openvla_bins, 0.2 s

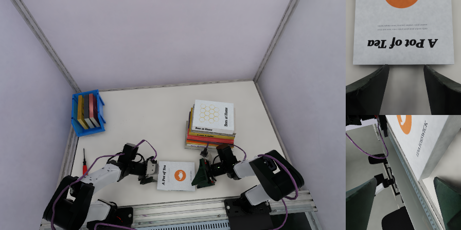R 110 321 898, -91 35 23, 38 47 80, 81. L -81 296 937, 85 30 43, -5 87 -50, 48. Camera 976, -2 -54 -84

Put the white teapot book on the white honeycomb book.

128 128 128 128 128 128 238 129 128 128 128 128 127 137
